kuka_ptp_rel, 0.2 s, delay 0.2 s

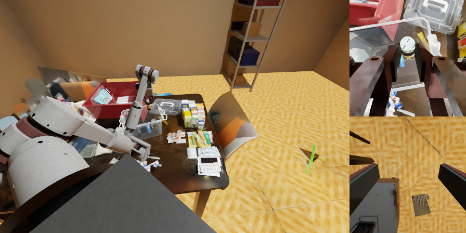R joints 112 -72 -80 -117 23 125 1, 447 -400 165, 27 3 -96, 1 -100 -3, 78. L joints -114 -80 81 -116 13 119 -29, 558 656 263, 31 35 -88, 75 -66 0, 20. Torso joints 631. Base. Head 40 41. Camera 100 34 806, 56 49 -67, 64 -77 -2

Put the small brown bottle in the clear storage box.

L: PTP_REL {A1 1.42, A2 1.54, A3 -5.09, A4 0.23, A5 -1.32, A6 -1.57, A7 2.83}
L: GRIP(14.8)
